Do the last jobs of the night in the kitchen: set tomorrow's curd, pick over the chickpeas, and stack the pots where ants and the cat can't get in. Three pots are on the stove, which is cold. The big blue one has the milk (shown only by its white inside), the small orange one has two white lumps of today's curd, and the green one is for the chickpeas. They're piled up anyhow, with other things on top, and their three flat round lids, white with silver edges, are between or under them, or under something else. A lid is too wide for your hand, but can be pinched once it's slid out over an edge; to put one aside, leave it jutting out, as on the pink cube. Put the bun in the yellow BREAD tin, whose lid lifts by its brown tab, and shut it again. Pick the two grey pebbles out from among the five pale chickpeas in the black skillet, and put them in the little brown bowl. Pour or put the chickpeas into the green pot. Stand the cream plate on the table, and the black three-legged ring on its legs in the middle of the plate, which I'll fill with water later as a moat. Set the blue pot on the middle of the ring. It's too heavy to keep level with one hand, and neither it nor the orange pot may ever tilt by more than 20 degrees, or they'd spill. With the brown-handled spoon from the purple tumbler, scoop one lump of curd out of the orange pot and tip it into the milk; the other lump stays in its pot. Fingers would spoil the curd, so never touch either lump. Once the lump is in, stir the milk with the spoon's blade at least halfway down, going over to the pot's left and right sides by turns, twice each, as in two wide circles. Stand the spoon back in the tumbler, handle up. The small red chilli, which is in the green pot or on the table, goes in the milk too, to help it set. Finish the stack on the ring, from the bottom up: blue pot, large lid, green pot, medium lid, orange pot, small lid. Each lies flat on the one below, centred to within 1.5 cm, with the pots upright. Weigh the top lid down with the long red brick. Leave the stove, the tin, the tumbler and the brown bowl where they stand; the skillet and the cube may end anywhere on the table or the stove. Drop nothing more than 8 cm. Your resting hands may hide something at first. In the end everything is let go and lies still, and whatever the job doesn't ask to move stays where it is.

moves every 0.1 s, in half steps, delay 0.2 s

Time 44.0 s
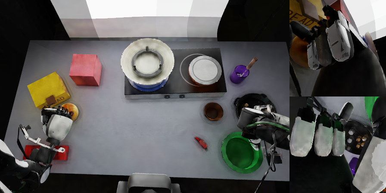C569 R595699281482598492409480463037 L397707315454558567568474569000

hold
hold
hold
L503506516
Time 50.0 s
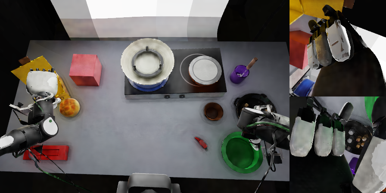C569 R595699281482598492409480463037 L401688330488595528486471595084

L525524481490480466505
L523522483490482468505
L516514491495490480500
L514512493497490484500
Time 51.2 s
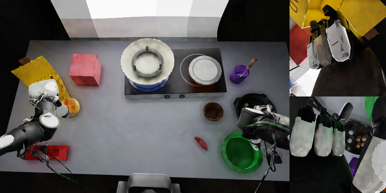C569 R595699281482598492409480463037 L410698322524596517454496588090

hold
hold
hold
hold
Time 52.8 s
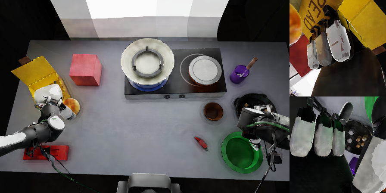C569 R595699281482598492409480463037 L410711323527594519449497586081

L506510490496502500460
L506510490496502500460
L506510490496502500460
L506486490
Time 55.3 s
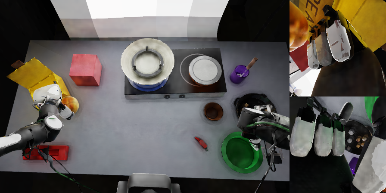C569 R595699281482598492409480463037 L411706321529594517451500587072

L507536488494500496490
L509536488494500496490
L509530486494500496527
L509522486494500496527
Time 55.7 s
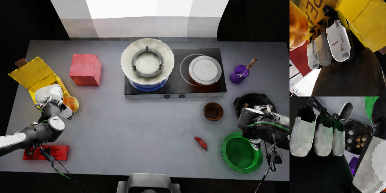C569 R595699281482598492409480463037 L410710323527594518451497587072

L509518484494500496523
L515522479492500494512
L517524479490500494508
L519524477490500492506
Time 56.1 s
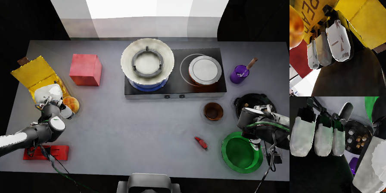C569 R595699281482598492409480463037 L409710324526594521451495587087

L517518483492502494505
L509512488494502498500
L506508494
L504484496
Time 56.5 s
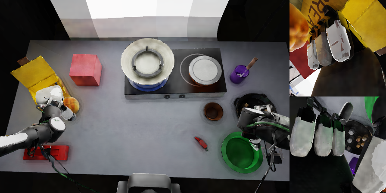C569 R595699281482598492409480463037 L410712322528594518451498587089

L504462496
L504444500
L500434504
L496434504
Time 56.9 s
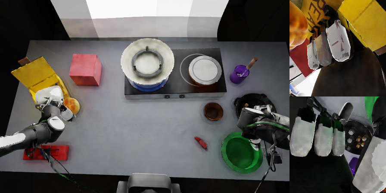C569 R595699281482598492409480463037 L411707321528595515451500587090

L496436502
L496458502
L498480502
L498494500
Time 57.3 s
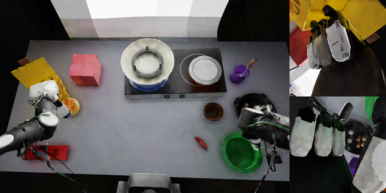C569 R595699281482598492409480463037 L411697321528595516451499587090

hold
hold
hold
hold
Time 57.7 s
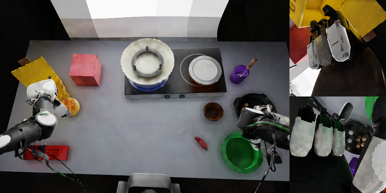C569 R595699281482598492409480463037 L411696321528595516450500587090

hold
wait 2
L500496500504490496500
L500494500508482494500
L502492498510472494500
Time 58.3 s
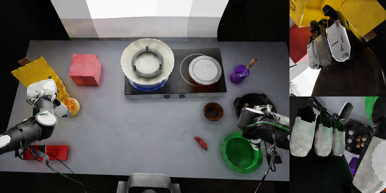C569 R595699281482598492409480463037 L411696321528594517449499586090

L502490498510464492500
L508490498510462490500
L508492498508462490500
L508496498506462492500
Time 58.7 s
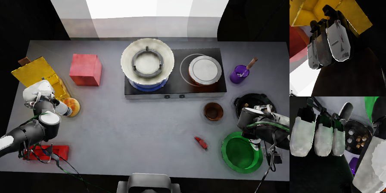C569 R595699281482598492409480463037 L410694321527591530430497572090

L508498498504462492500
L510504500502462492500
L506506500500460492500
L504512502498460492500
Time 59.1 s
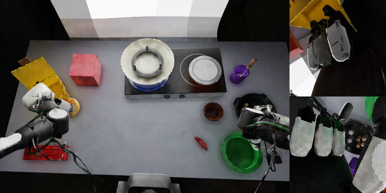C569 R595699281482598492409480463037 L411693320524589538416500554090

L506518502498460494500
L506520502498464496500
L506518502496472496500
L506518502496474496500
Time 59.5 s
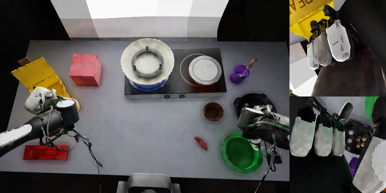C569 R595699281482598492409480463037 L412696319516589543404505526090

L502510504498484498500
L502510502496484498500
L502514500496478496500
L502514500496484498500
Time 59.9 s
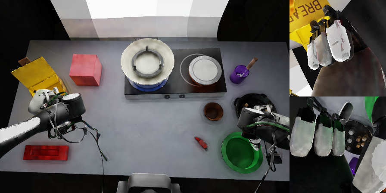C569 R595699281482598492409480463037 L412698319512589543401507514090

L502512496496494498500
L504510494
L504510494
L504510494
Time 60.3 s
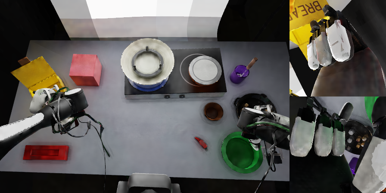C569 R595699281482598492409480463037 L412698320509589545400507506090

L504510494
L504510494
L504510494
L504510494
L504528494
L504548494
L506562492496500496500
L515574485492502492500
L529588479485504487500
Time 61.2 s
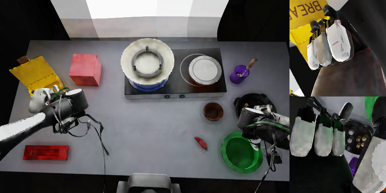C569 R595699281482598492409480463037 L409698322504587549400502504090

L500500500500500500500
L500500500
L500512498
L502506498
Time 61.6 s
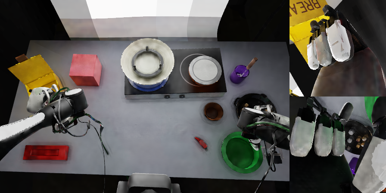C569 R595699281482598492409480463037 L408697322502587549400501504090

hold
hold
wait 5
L504502498494502498500
L508504496492504496500
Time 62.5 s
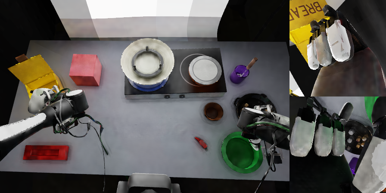C569 R595699281482598492409480463037 L409698322503587549400501504090

L512506495492504494500
L514504495490504494500
L510502498494502496500
L508506502498502496500
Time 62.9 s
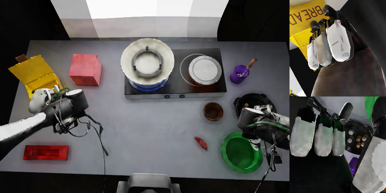C569 R595699281482598492409480463037 L410699320506590542400503506090

L508512500
L506514498496502498500
L504516496
L504514498496502498500
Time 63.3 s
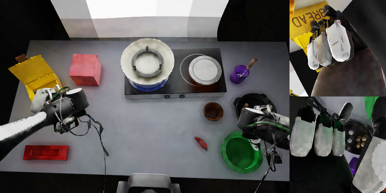C569 R595699281482598492409480463037 L411701320508591541400506507090

L504512498
L504512500
L502514500
L502516500
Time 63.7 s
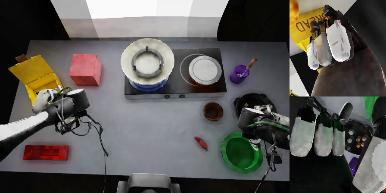C569 R595699281482598492409480463037 L412703320509592539400506507090

L500516500
L500516500
L502516500
L502512500
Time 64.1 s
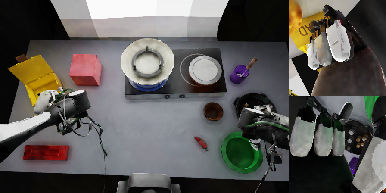C569 R595699281482598492409480463037 L412706320509592539400506508090

L502512500
L500514500
L500516500
L502518500
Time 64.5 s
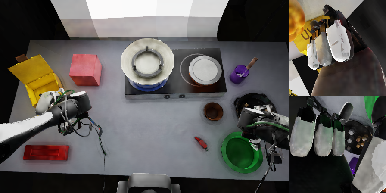C569 R595699281482598492409480463037 L412709320509592539400506508090

L502516500
L502516500
L502512500
L502506500
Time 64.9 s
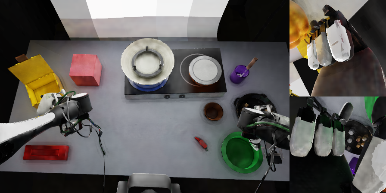C569 R595699281482598492409480463037 L412712320509592539400506508090

hold
hold
hold
L500500500500500500460
L500500500500500500460
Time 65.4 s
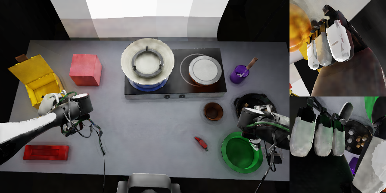C569 R595699281482598492409480463037 L412713320509592539401506508090

L500500500500500500460
L500500500500500500460
L500500500500500500460
L500500500500500500460
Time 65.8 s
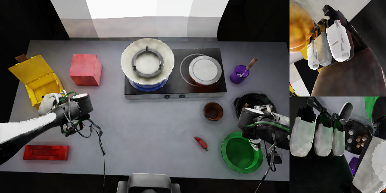C569 R595699281482598492409480463037 L412713320509592539401506508069

L500476500
L500450500
L498434502
L494430502
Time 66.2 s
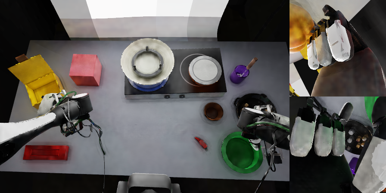C569 R595699281482598492409480463037 L412711320509592538400507507069

L494456502
L496482502
L498496500
L502498498
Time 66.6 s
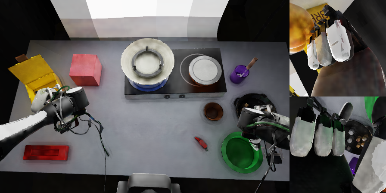C569 R595699281482598492409480463037 L411700321508591540400506507069

hold
hold
hold
hold
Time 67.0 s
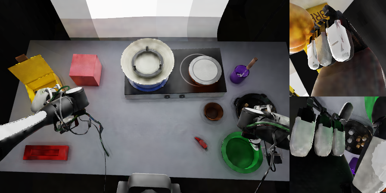C569 R595699281482598492409480463037 L412701320509592539400506507069

hold
L487470511
L473440521500504500490
L454410536
L440396541504502500490
L434434545506502498490
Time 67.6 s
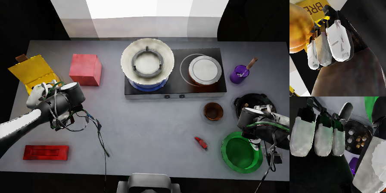C569 R595699281482598492409480463037 L409694322510593536401507511069

L428476550508502498490
L436500541502504500490
L450520534
L461536528502502500490
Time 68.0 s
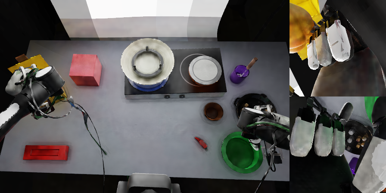C569 R595699281482598492409480463037 L397683332513592538401507515069

L475542521
L481536517500504500490
L485528515
L492516510
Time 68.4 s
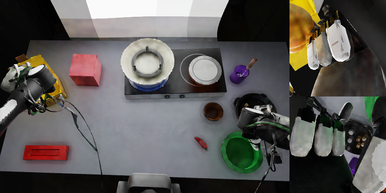C569 R595699281482598492409480463037 L390690336513592538402507517069

L496514506
L498518506
L496518504
L496518504
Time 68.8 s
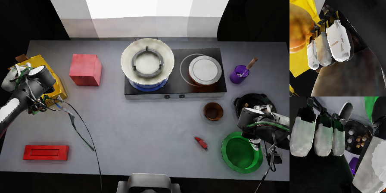C569 R595699281482598492409480463037 L389693337513592538402507517069

L496516504
L496516504
L498514504
L500508504
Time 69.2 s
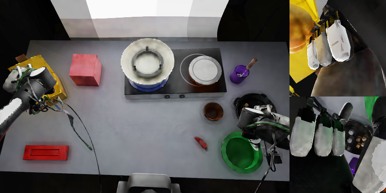C569 R595699281482598492409480463037 L388696337513592537402507518069

L500504502
hold
hold
L500506502
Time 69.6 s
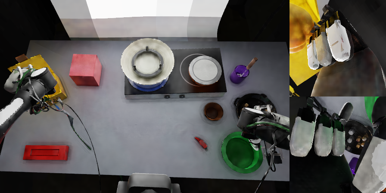C569 R595699281482598492409480463038 L388697338513592537402507518069

L500512502
L502516500
L502518500
L502516502
L500516502
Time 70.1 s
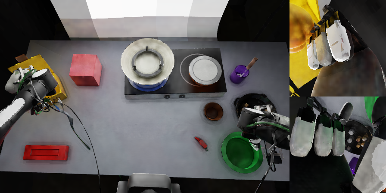C569 R595699281482598492409480463038 L388699338513592538402507517069

L500516502
L502516500
L502516500
L502516500
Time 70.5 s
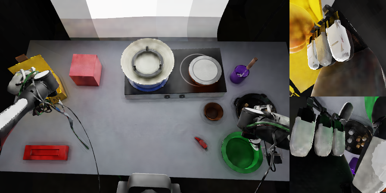C569 R595699281482598492409480463038 L388702338513592538402507517069

L500516500
L500516502
L500516502
L502518502
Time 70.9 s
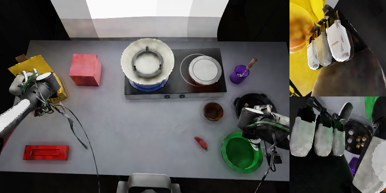C569 R595699281482598492409480463038 L388704338513592538402507517069

L502516500
L502510500
hold
hold
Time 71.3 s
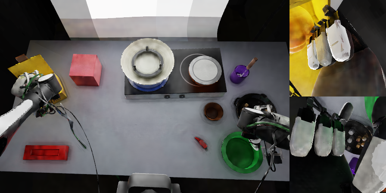C569 R595699281482598492409480463038 L388707338513592537402507518069

hold
L500500500500502500514
L500500500500502500510
L500500500500500500507
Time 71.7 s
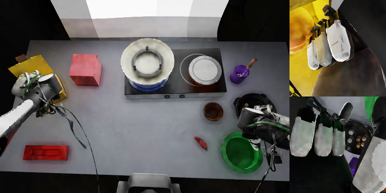C569 R595699281482598492409480463038 L388707338513592537402507518069

hold
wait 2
L500472500
L500442500
L496422502
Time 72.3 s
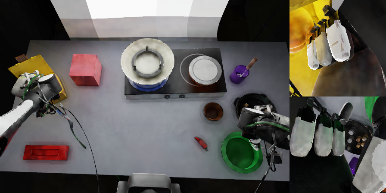C569 R595699281482598492409480463038 L388706338513592537402507518071

L492420500
L494450500
L496480500
hold
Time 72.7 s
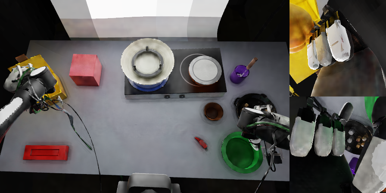C569 R595699281482598492409480463038 L388694338513592538402507518071

hold
hold
hold
hold
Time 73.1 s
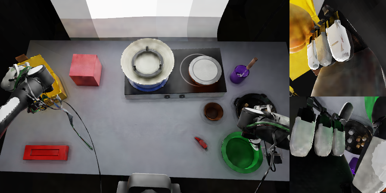C569 R595699281482598492409480463038 L387693338513592538402506517071

L500520498
L496540498
L496546496
L498540500
L498536500
L500538500
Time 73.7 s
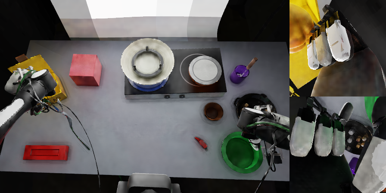C569 R595699281482598492409480463038 L387700337513592538402507518071

L500538500
L498538502
L498522502500502500513
L500510500500500500513
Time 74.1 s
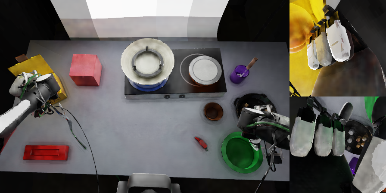C569 R595699281482598492409480463038 L387707337513592537402507518071

L500502500500500500510
L500502500500500500507
L500502500500500500505
hold
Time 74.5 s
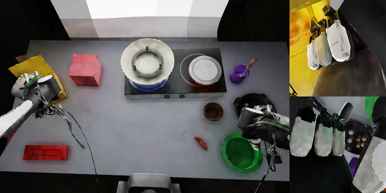C569 R595699281482598492409480463038 L387708338513592538402507518079

hold
hold
L502482500
L502462500
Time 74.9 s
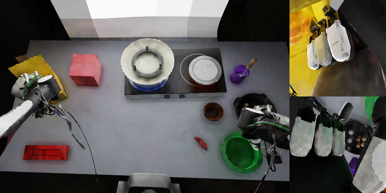C569 R595699281482598492409480463038 L387708338513592538402507518080

L498446502
L494440500
L490440500
L492442500
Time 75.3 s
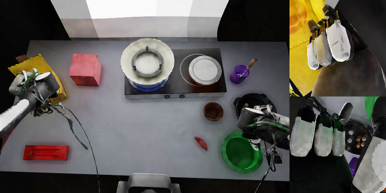C569 R595699281482598492409480463038 L388702338514592537402507519080

L492462500
L494484500
L496494498
L498496498
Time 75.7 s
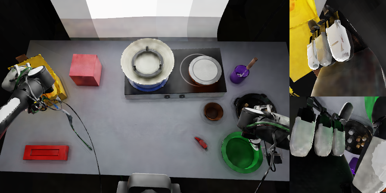C569 R595699281482598492409480463038 L387694338514592538402507518080

L496496498
L494496498
L496498500
hold
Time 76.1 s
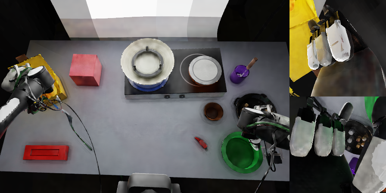C569 R595699281482598492409480463038 L387693338513592538402507518080

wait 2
R487484525506492506500 L506468490500502500496
R472468549511486512500 L511438479
R462446574517478515500 L511406469502502500494
R462430586521476515500 L510390463502502500495
